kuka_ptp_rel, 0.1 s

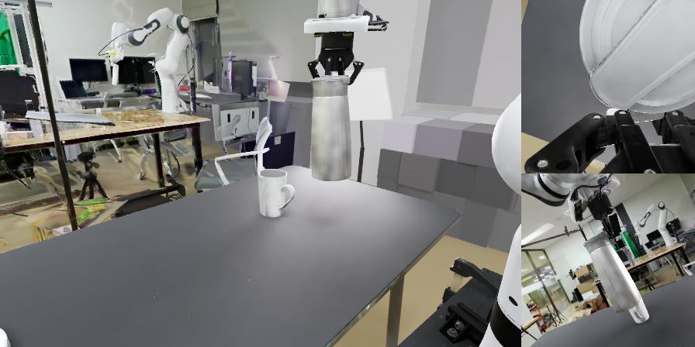R joints -12 5 -14 -107 2 111 32, 526 -243 341, -1 0 -100, 85 52 -1, 26. Camera -27 411 420, 75 -58 -32, -61 -79 0

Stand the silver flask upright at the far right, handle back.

PTP_REL {A1 -0.20, A2 0.29, A3 -0.42, A4 -0.08, A5 0.19, A6 0.53, A7 3.40}
GRIP(0.1)
